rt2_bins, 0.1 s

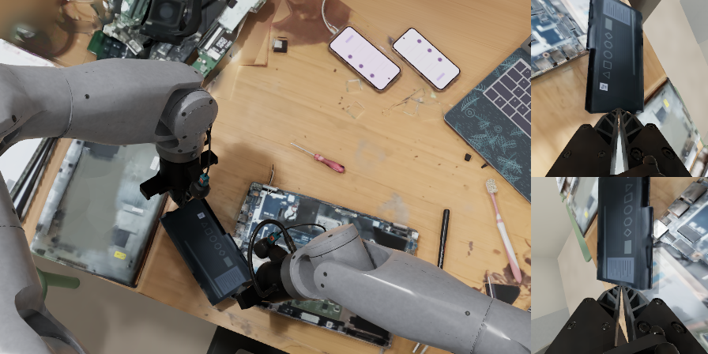R 167 79 40, -32 51 -80, 67 -47 -57, 0. L 270 244 44, -43 -6 -90, -79 51 34, 0. Camera 147 28 997, 23 9 -97, 36 -93 0

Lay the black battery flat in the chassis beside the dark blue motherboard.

0 131 115 128 128 128 137 255 125 118 128 127 129 137 255
